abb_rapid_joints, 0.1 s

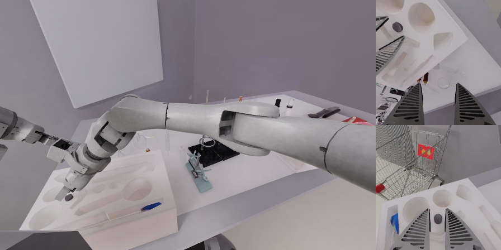R joints -11 13 -84 -78 72 -53 -1, 89 431 195, 2 68 -73, 100 -3 0, 36. L joints -67 23 -129 -110 54 34 44, 224 476 281, 53 -31 -79, 50 87 0, 80. Base. Camera -235 23 636, 87 0 -50, 0 -100 0
T_ROB_R: MoveAbsJ [-11.5,12.8,-84.0,-77.6,72.1,-53.0,-1.0], vmax, fine, tool0;
T_ROB_R: g_MoveTo 36.3;
T_ROB_L: MoveAbsJ [-66.8,23.3,-129.0,-109.6,54.5,33.8,44.3], vmax, fine, tool0;
T_ROB_L: g_MoveTo 80.1;
Set_base [0.0,0.0,0.0];

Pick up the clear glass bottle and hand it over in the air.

T_ROB_R: MoveAbsJ [-10.2,9.9,-81.5,-81.1,74.8,-56.3,-2.8], vmax, fine, tool0;
T_ROB_R: g_MoveTo 37.6;
T_ROB_L: g_MoveTo 79.6;
Set_base [-0.3,0.0,0.0];
